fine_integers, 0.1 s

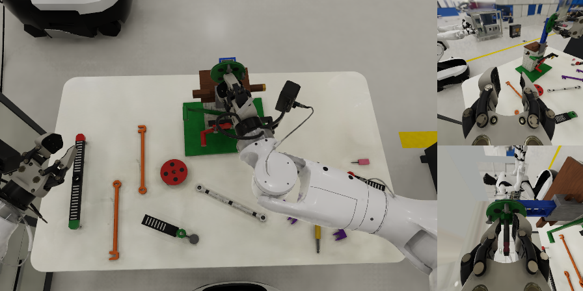R 588 8 309, 96 28 1, 1 1 -100, 21. L 469 356 281, 80 -59 -3, -59 -80 0, 41. Camera 186 53 897, 39 -2 -92, -6 -100 0
58761,775,30949,-13194,9959,-10005,2131,46924,35564,28088,18909,-6253,18308,4073

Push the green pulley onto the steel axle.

59328,658,30947,-13191,9951,-10024,0,46924,35585,28108,18911,-6243,18308,3956
